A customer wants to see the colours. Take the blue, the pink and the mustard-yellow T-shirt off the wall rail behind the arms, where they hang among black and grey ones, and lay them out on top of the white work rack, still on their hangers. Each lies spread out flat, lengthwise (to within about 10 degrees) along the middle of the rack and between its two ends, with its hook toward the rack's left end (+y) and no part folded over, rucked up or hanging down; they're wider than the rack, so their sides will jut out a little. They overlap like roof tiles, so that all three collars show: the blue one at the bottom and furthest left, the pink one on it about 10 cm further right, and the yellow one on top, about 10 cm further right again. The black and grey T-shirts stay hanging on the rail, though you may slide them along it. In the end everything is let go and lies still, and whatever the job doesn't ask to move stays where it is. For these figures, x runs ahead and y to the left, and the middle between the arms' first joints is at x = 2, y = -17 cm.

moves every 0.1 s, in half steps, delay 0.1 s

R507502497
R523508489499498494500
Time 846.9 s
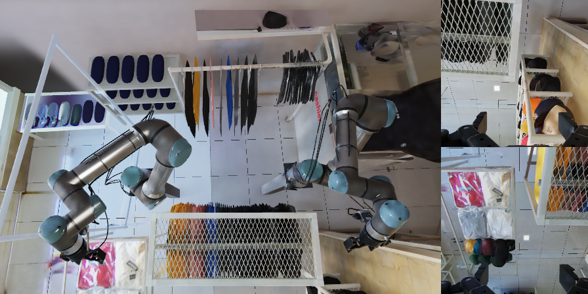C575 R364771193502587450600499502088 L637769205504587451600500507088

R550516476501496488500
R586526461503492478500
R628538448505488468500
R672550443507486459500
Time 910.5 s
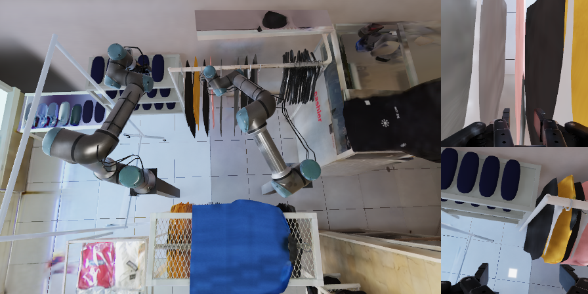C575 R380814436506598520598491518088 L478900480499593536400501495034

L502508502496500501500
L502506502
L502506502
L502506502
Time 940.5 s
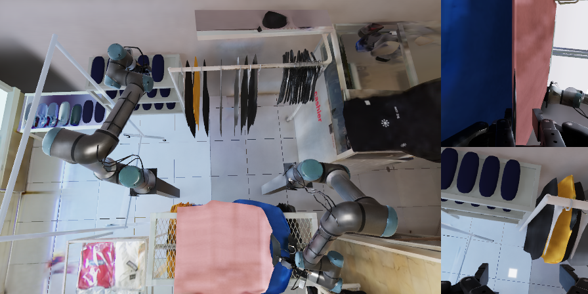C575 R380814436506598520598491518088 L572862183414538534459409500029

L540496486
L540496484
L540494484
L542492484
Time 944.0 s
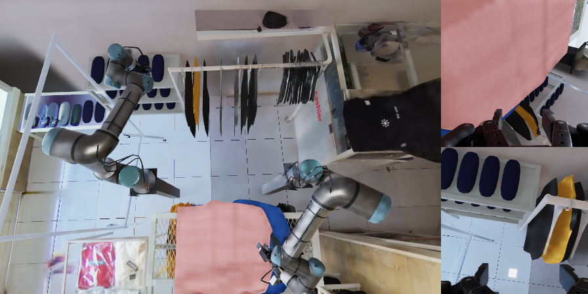C575 R380814436506598520598491518088 L545839205451562562430430514053

L366498655479530453500
L371496665473528455500
L364492688465526456500
L361486708458526458500
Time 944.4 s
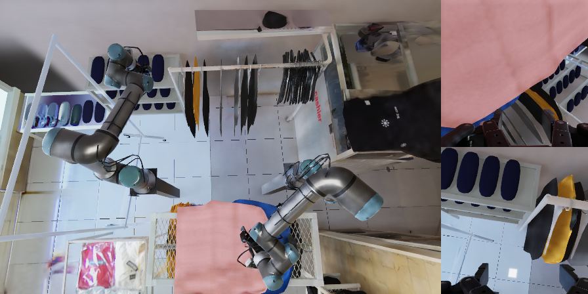C575 R380814436506598520598491518088 L528838224475575562420448530053

L365482719453522463500
L402484669462516476500
L410480673461512481500
L417476677459508489500
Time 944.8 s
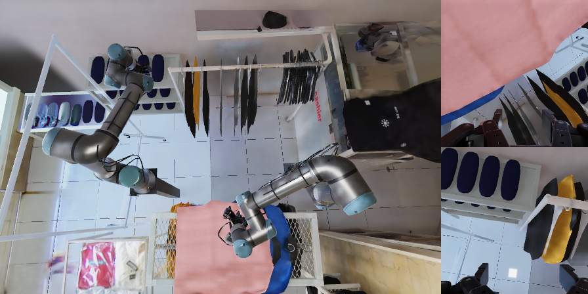C575 R380814436506598520598491518088 L512836248493587549417468545053

L418470691459506493500
L422466702457504499500
L432462704460502506500
L444460697465500511500
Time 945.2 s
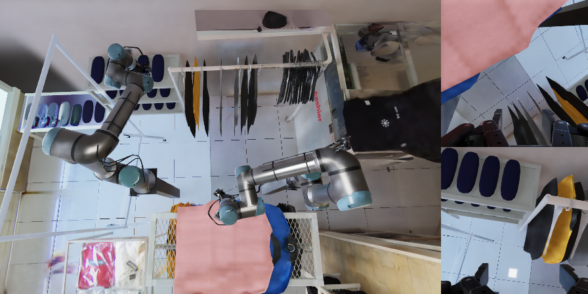C575 R380814436506598520598491518088 L501833270498594534417480552053

L454460685470500514500
L467462665478498516500
L476466642483498515500
L484472613487498512500
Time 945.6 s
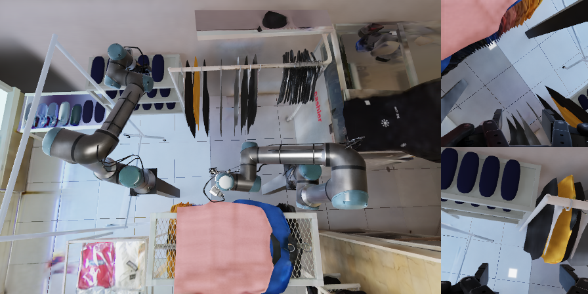C575 R380814436506598520598491518088 L496829290494597522418483555053

L491480582492498509500
L495488552495498505500
L498494530
L499498514
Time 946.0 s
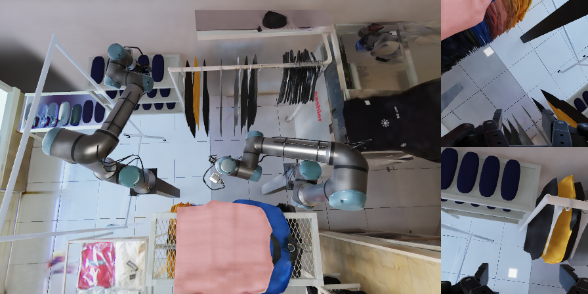C575 R380814436506598520598491518088 L493825304489598517419481555053

L501500506
hold
hold
hold
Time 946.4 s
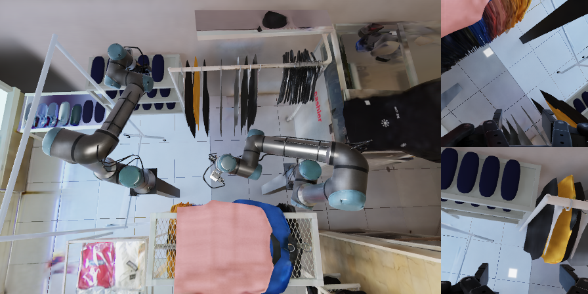C575 R380814436506598520598491518088 L493825305489598516418481555053

L500500502
L494496509498496502500
L485488521494492501500
L474480535489486502500
L464470552487480505500
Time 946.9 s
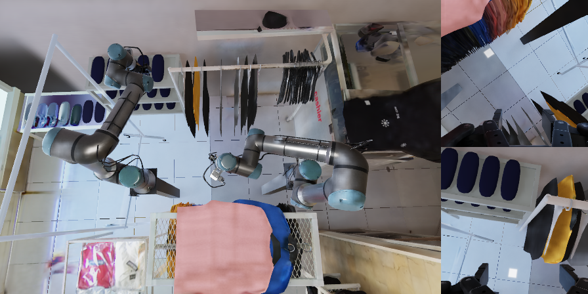C575 R380814436506598520598491518088 L493825306488598515418482554053

L456462570484474507500
L449452587481468510500
L445442605481464514500
L444432619481460521500
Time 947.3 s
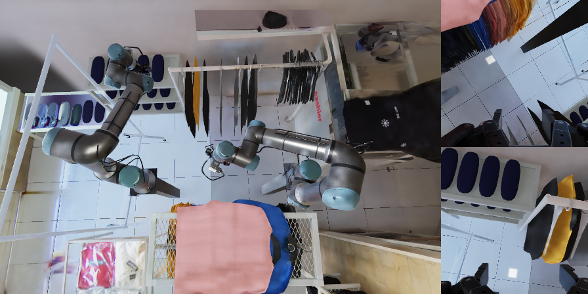C575 R380814436506598520598491518088 L489821312485599508414483548053

L445422633482458525500
L448412646485456530500
L452406657489454534500
L460400665492456537500
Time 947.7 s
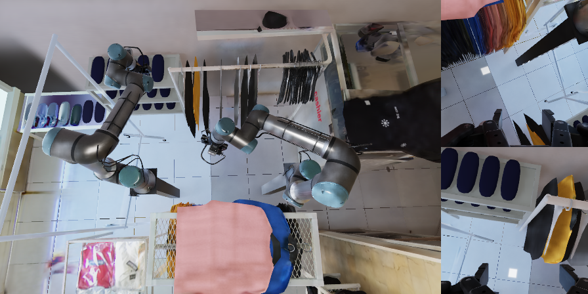C575 R380814436506598520598491518088 L482811329475597496408478532053

L468396669497456540500
L478396669501460541500
L487396665505462542500
L495400656510466541500
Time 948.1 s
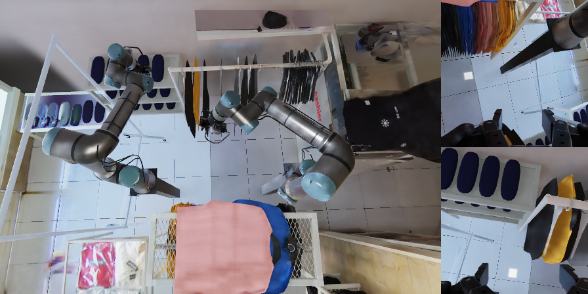C575 R380814436506598520598491518088 L478801347463592488408465518053

L502408642510470537500
L506420624511476533500
L507434600511480527500
L507452573508486518500
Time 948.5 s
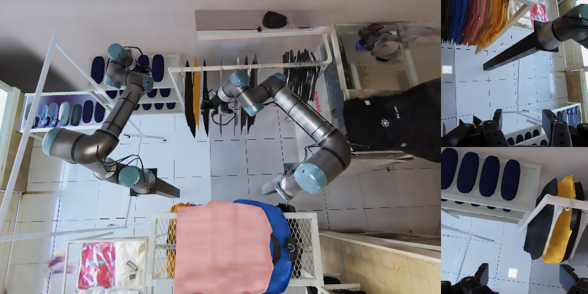C575 R380814436506598520598491518088 L477788367449585485414449503053

L504468548506492511500
L502482527503496507500
L501490515
L501496506
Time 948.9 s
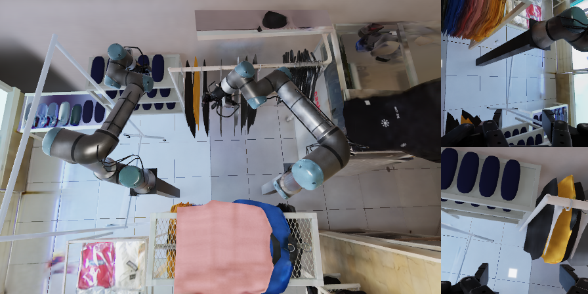C575 R380814436506598520598491518088 L478784374444582485418443497053

hold
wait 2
R503506507
R514520521504502501500
R531540546507504504500
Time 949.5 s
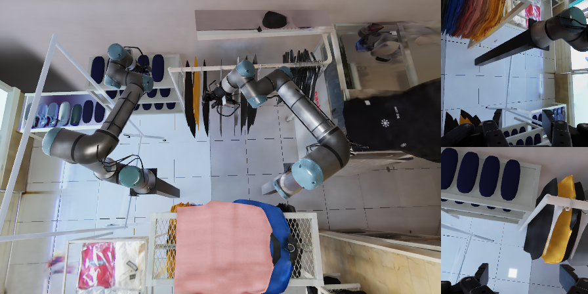C575 R380815436506598520598491518088 L478783374444581485418443497053

R554566573512506509500
R578596596518506512500
R602622614523508515500
R625644623529510516500
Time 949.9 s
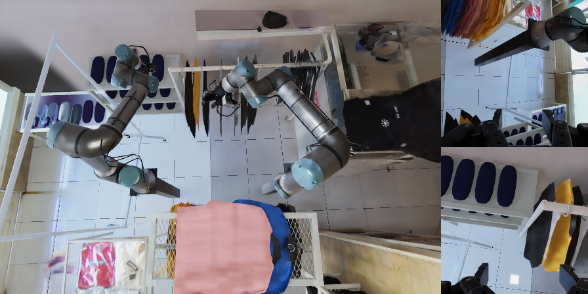C575 R385820442504597523598492516088 L478783374444581485418443497053

R645662625535510516500
R663676617537510516500
R629638585530508511500
R636644570532508511500
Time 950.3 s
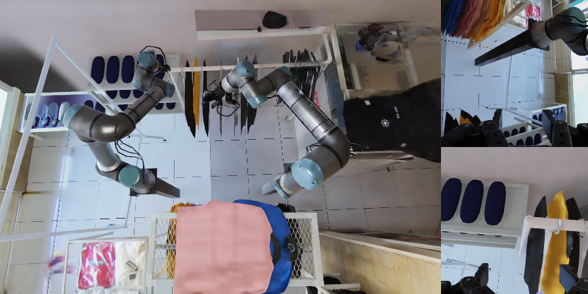C575 R402840459498593537599498511088 L478783374444581485418443497053

R640648554533508509500
R652660545537508508500
R657664530540506506500
R653660512540506504500
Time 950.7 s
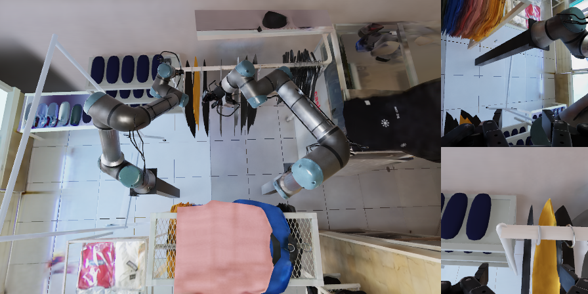C575 R419857467496587550600501507088 L478783374444581485418443497053

R640650495538506502500
R623634481535504501500
R600614472531504500500
R578592472525502499500
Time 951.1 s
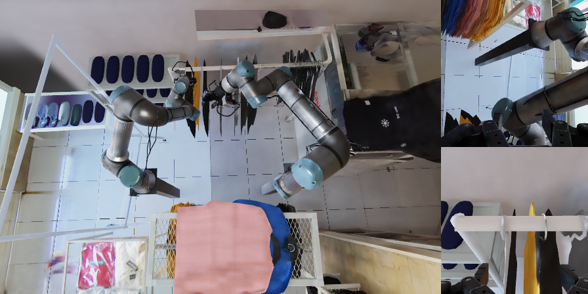C575 R436875468496577563600501505088 L478783374444581485418443497053

R554566475519502498500
R534542483513502499500
R519524490506500499500
R509514494
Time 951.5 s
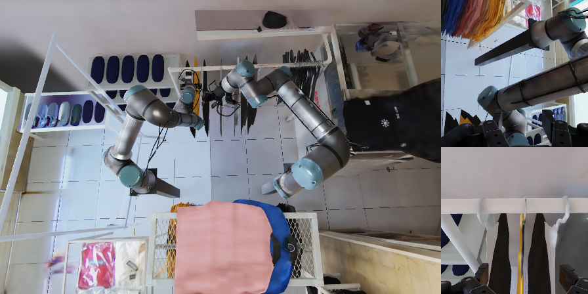C575 R444884465497572570600500504088 L478783374444581485418443497053

R505508497
R502504498
hold
hold
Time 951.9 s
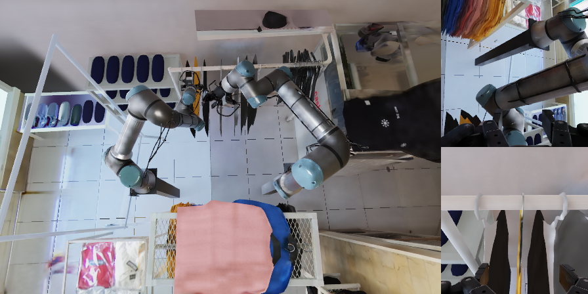C575 R445885464497571570600500504088 L478783374444581485418443497053

hold
hold
R500508508500500500460
R499518516500500500460
R499526524500500500460
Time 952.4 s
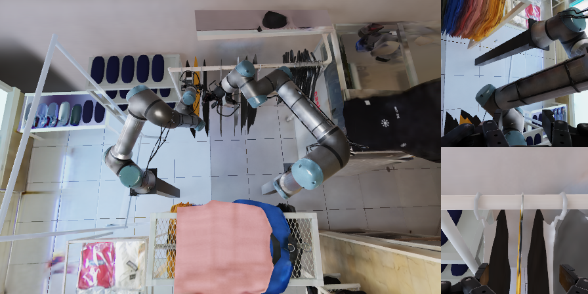C575 R445886464497571570600500504088 L478783374444581485418443497053

R498530530
R497534534500500500462
R497534534500500500478
R497534534500500500486
